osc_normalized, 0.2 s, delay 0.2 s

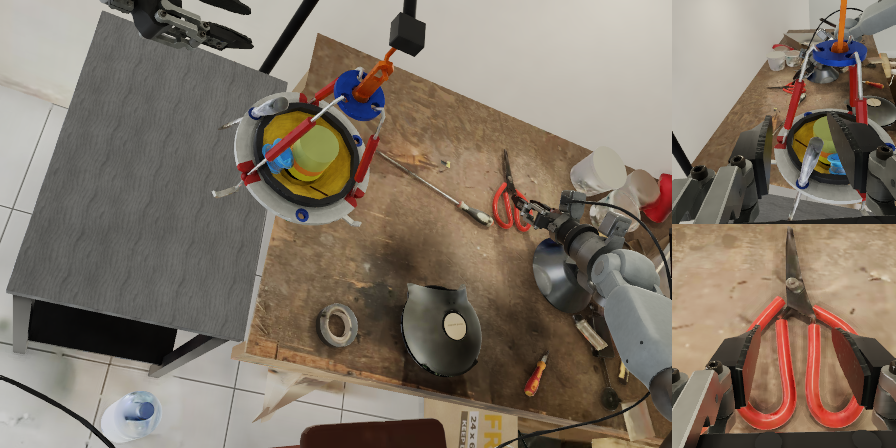R 680 -577 47, 70 9 -70, 12 -99 0, 49. L 518 140 411, 25 -92 -29, -97 -25 -1, 36. Camera 82 235 926, 40 -37 -84, 11 -89 44

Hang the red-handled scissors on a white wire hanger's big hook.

[0.010, 0.004, -0.044, 0.000, 0.000, 0.000, 0.01, 0.000, 0.000, 0.000, 0.000, 0.000, 0.000, 0.28]
